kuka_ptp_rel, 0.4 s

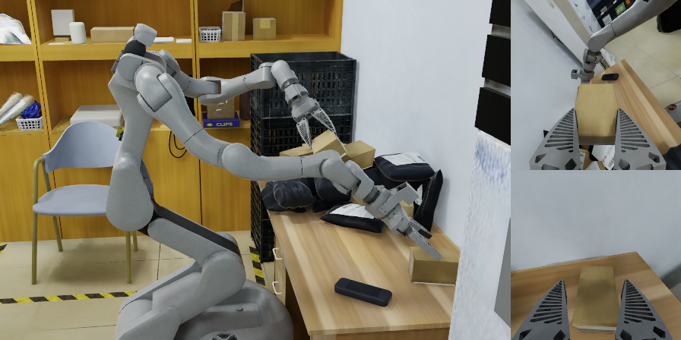R joints -32 -20 -4 -56 24 -43 -9, 666 -442 102, 75 -20 -63, -26 -97 0, 119. L joints 26 45 38 -109 -9 14 -61, 425 -49 333, 25 -80 -55, -81 14 -57, 84. Base. Camera -98 -1816 883, 15 93 -34, 99 -16 0

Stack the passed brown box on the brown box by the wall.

R: PTP_REL {A1 -15.30, A2 -6.96, A3 2.15, A4 -32.46, A5 4.06, A6 -13.08, A7 2.24}
R: GRIP(120.0)
L: GRIP(44.0)
